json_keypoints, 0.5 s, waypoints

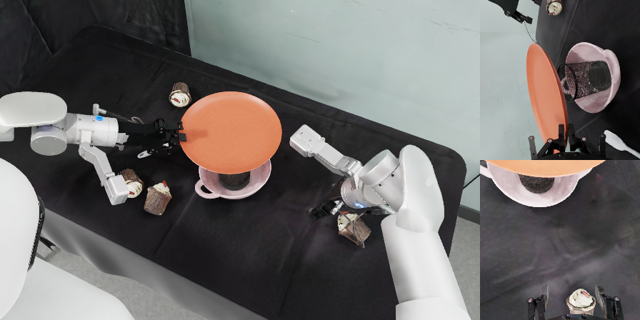R 486 -209 131, 24 31 -92, 95 -29 15, 66. L 451 118 172, 59 -68 -44, -30 33 -90, 5. Camera 73 -227 871, 47 25 -84, 47 -88 0
{"right": {"points": [456.7, -246.9, 241.2, 444.8, -196.9, 124.4, 526.4, -221.8, 137.4]}, "left": {"points": [381.0, 199.9, 225.4, 447.5, 122.4, 161.0, 455.1, 114.1, 183.9]}}

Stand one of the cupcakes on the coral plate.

{"right": {"points": [473.1, -298.5, 214.9, 455.6, -272.6, 90.4, 541.8, -298.2, 106.4]}, "left": {"points": [388.1, 199.2, 213.1, 444.6, 112.7, 151.1, 449.6, 105.5, 169.1]}}
